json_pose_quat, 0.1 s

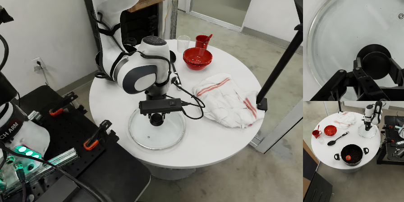R 391 -171 61, -2 -1 -100, -67 74 0, 46. Camera 66 -430 648, 49 43 -76, 62 -78 -4
{"arm": {"position": [0.391, -0.171, 0.061], "rotation": [0.012, 0.357, -0.934, 0.002], "gripper": 0.046}}

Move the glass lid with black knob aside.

{"arm": {"position": [0.403, -0.174, 0.049], "rotation": [0.003, 0.364, -0.931, -0.001], "gripper": 0.005}}
